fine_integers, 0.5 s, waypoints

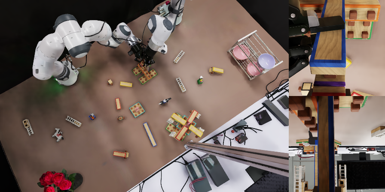R 288 60 146, 96 7 -26, -8 100 0, 17. L 293 20 216, 3 -51 -86, 100 8 -1, 31. Camera 724 -233 1329, -19 12 -97, 53 85 0
28799,5955,14639,-719,18369,540,1657,29322,1962,21628,18397,19938,-5094,3134

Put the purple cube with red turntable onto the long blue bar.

28806,5940,14646,-674,18310,467,0,29291,2407,21728,18482,19964,-5034,29
